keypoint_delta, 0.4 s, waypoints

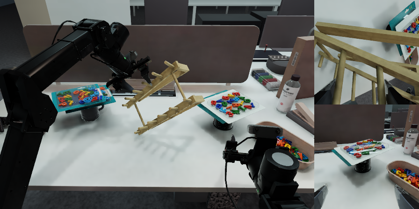R 267 426 461, 11 7 99, 99 3 -11, 88. L -52 350 640, 55 80 23, 83 -55 -3, 61. Camera 581, 0 55 84, 100 0 0

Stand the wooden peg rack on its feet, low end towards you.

R500500500 L483490492478515505522492466
